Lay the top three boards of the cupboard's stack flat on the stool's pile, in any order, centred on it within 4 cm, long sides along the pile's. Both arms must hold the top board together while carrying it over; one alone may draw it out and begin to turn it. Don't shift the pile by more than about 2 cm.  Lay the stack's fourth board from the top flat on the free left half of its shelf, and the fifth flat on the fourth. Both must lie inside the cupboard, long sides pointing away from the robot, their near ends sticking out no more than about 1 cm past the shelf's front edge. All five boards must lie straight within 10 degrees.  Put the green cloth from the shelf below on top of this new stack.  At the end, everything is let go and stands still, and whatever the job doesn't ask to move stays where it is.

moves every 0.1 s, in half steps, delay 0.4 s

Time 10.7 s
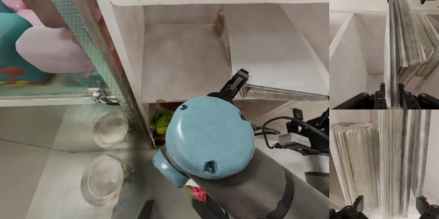C563 R614578296536499593500400499087 L557567309565500576500600500018

R435376499500488500478 L482396498
R449394517500490500483 L482398498
R475426548500494500494 L487422499
R498454574 L491446499
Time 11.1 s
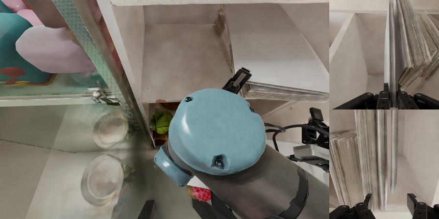C563 R609569289534499594500400499062 L557565310565501576499600500013

R514474587 L493468498
R522488597 L496480500
R523494590 L496488500
R522498581 L497496499
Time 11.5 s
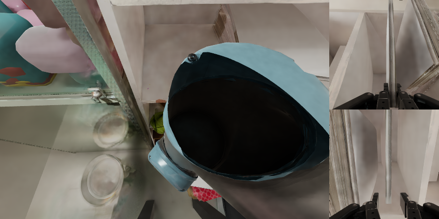C563 R602554291529499596500400499040 L556553310565500576499600500013

R516496558500500500487
R510494537500500500487 L500504500
R506492521500500500460 L500506500
R502490510500500500460 L500506500
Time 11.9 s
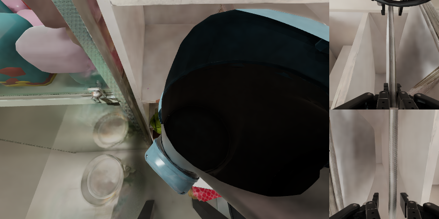C563 R604552300529500596500400500040 L555550310565500576500600500013

R500492504500500500470 L500506500
R501494502500500500473 L500506500
R500496500500500500485
R500494500502500499486
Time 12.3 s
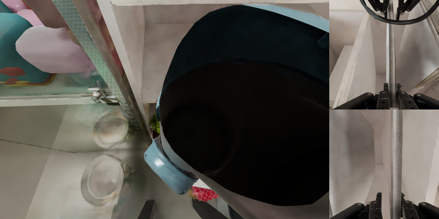C563 R606551307529500596500400500028 L555549310565499576500600501013

R498496501502500499486
R498496501502500499487
R498496501
hold
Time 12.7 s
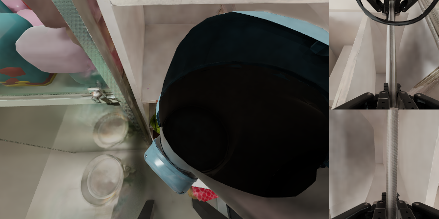C563 R606551307529500596500400500013 L555549310565499576500600501013

hold
hold
hold
hold
hold
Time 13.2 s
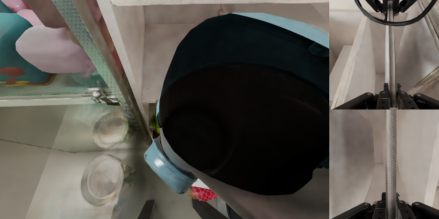C563 R606551307529499596500400499013 L555550310565500576500600501013

R490500491500498500490 L492498497
R478500483500496500490 L482498492500504500490
R452500458500492500490 L458498484500506500490
R428500440500488500490 L437498475500510500490
R396502411500484500490 L409498464500514500490
R370502389498480501490 L389498457500516500490
R350502371498478501490 L376498449500520500490
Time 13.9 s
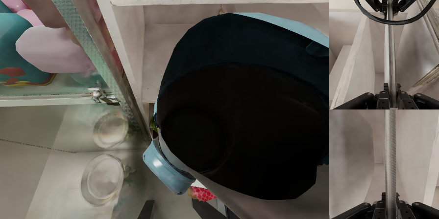C563 R605550306529499596500400499013 L554550309565500576499600500013

R338504361498478501490 L368498445500520500490
R329504355498478501490 L366498442502522499490
R325504350500478500490 L366498442502522499490
R323504349500478500490 L368498441502522499490
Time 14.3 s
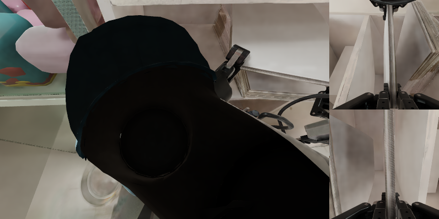C563 R594550297523499597500400499013 L544550306569501572499600500013

R320502348500476500490 L373498441500522500490
R321502350500478500490 L380498443500522500490
R319500351500478500490 L387498445500522500490
R320500354500480500490 L401498448500520500490
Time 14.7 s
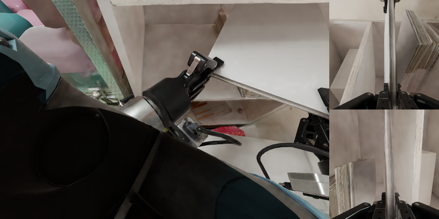C563 R573550280514499599500400499013 L529550299575500566499600500013

R323500360500480500490 L413498452500520500490
R332500369500482500490 L435500458500518500490
R342500378500484500490 L456500463500518500490
R368500396500488500490 L488500475500516500490
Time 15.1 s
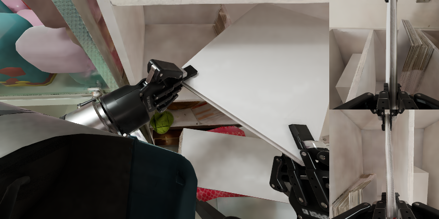C563 R551551263504499600500400499014 L514550292581500558499600500013

R389500412500490500490 L514500482502514499490
R412506433500494500490 L540504491502512499490
R429510448 L558508495502510499490
R440524465 L571520501502510499490
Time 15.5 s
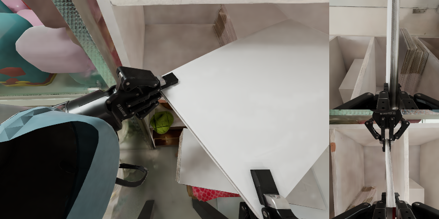C563 R531550247496499600500400499013 L506550287586500552499600500013

R444536476 L576534503500508500490
R451564489 L572564503500508500490
R454590498 L570590503500506500490
R465626503499502498490 L555626503
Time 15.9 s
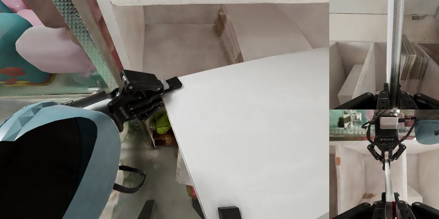C563 R519551238493499600501400499013 L509550285588500547500600500013

R474656506499504498490 L543656501
R484680508499506498490 L529678504
R495696510499506498490 L517694506
R499704520500506500490 L510702515
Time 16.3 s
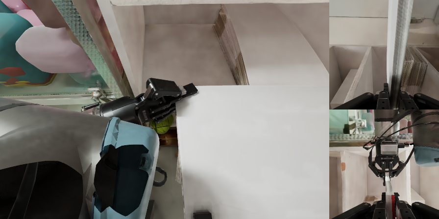C563 R513557236493499600501400499013 L518557286590500544500600500013

R502706527 L505706524
R504706539 L501704536
R503704548500504500490 L498702546
R503686552 L496684551
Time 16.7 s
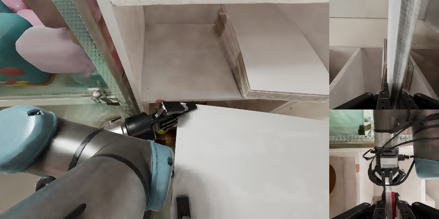C563 R510574237494499600500400499013 L522574286590500543500600500013

R502670555 L497668553
R503636548 L496634545
R503606542 L497604537
R504570528 L497568525
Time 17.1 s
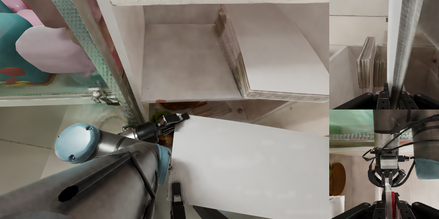C563 R510602241496499600501400499013 L522601290590500543500600500013

R505544518 L497542514
R504524511 L498524507
R505514507 L499512503
R504508505 L498506501
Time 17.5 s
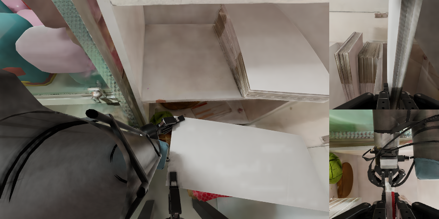C563 R510619247496499600501400499013 L522618296590500543500600500013

R503506503
R503504503
R503504503
R505504502
